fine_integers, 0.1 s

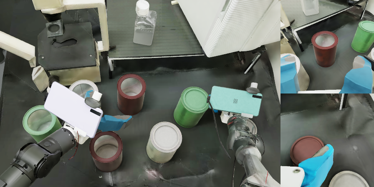R 408 -454 55, 73 -29 -62, -37 -93 0, 93. L 362 -9 200, 62 -58 -52, -68 -73 0, 94. Camera 21 -6 923, 46 -13 -88, -15 -99 7
40771,-45431,5477,26399,-5060,12900,9274,36163,-897,20003,22946,-9026,12857,9400

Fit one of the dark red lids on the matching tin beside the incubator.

41012,-45657,4990,26380,-5020,12921,9395,36165,-903,19971,22945,-9024,12857,9400
